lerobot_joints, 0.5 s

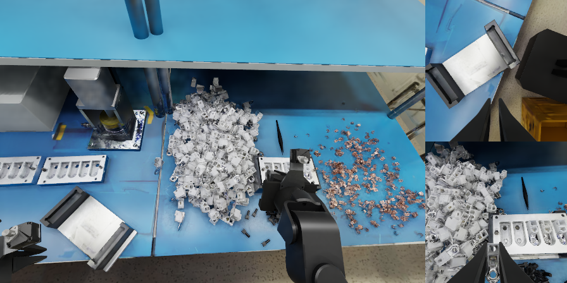R joints -31 24 28 -86 -29 -29 53, 587 -255 126, 78 -5 -62, -8 -100 -3, 13. L joints 56 -47 -65 88 67 -34 -68, 452 205 133, 11 -32 -94, -94 -34 0, 9. Camera 432 -68 553, 50 -10 -86, -7 -99 8
{"right_j1.pos": -30.5, "right_j2.pos": 24.1, "right_j3.pos": 28.4, "right_j4.pos": -86.1, "right_j5.pos": -28.9, "right_j6.pos": -28.8, "right_j7.pos": 52.8, "right_grip.pos": 13, "left_j1.pos": 55.9, "left_j2.pos": -47.2, "left_j3.pos": -65.0, "left_j4.pos": 88.1, "left_j5.pos": 66.6, "left_j6.pos": -33.7, "left_j7.pos": -67.8, "left_grip.pos": 9}

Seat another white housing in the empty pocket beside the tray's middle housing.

{"right_j1.pos": -33.4, "right_j2.pos": 26.9, "right_j3.pos": 26.1, "right_j4.pos": -75.9, "right_j5.pos": -33.4, "right_j6.pos": -19.4, "right_j7.pos": 44.5, "right_grip.pos": 0, "left_j1.pos": 55.9, "left_j2.pos": -47.2, "left_j3.pos": -65.0, "left_j4.pos": 88.1, "left_j5.pos": 66.6, "left_j6.pos": -33.7, "left_j7.pos": -67.8, "left_grip.pos": 9}
